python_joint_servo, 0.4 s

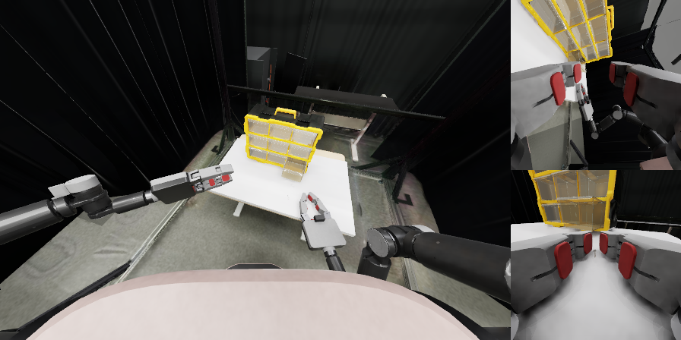R joints -59 88 86 61 -3 -115 0, 480 -278 22, 99 7 -8, 7 -100 1, 21. L joints -106 -36 140 -106 -159 23 41, 459 99 228, 44 -90 -9, -24 -21 95, 61. Torso joints 26. Base. Camera 78 -1 681, 66 -1 -75, -1 -100 0
right.servo_j([-1.030, 1.539, 1.509, 1.059, -0.046, -2.014, 0.001])
right.gripper.move(0.021)
left.servo_j([-1.855, -0.630, 2.446, -1.854, -2.773, 0.400, 0.713])
left.gripper.move(0.061)
torso.move(0.026)
base.move(0.000, 0.000, 0.000)

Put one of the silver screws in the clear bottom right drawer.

right.servo_j([-1.031, 1.538, 1.509, 1.051, -0.046, -2.006, 0.002])
left.gripper.move(0.060)
